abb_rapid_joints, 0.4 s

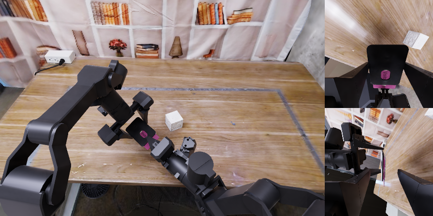R joints 37 114 39 71 -8 70, 378 62 126, 71 70 -6, 19 -28 -94, 51. L joints -9 122 111 -71 21 -54, 428 116 130, 7 -38 -92, 67 -67 33, 60. Camera 50 28 644, 68 1 -73, 2 -100 0
T_ROB_R: MoveAbsJ [36.8,114.0,39.4,71.0,-7.7,70.1], vmax, fine, tool0;
T_ROB_R: g_MoveTo 51.0;
T_ROB_L: MoveAbsJ [-9.1,122.0,111.3,-71.1,21.3,-53.7], vmax, fine, tool0;
T_ROB_L: g_MoveTo 59.9;

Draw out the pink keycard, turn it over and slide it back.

T_ROB_R: MoveAbsJ [36.8,114.0,39.4,71.1,-7.7,70.1], vmax, fine, tool0;
T_ROB_R: g_MoveTo 10.8;
T_ROB_L: MoveAbsJ [-9.4,121.7,110.8,-70.8,21.1,-54.0], vmax, fine, tool0;
T_ROB_L: g_MoveTo 19.9;
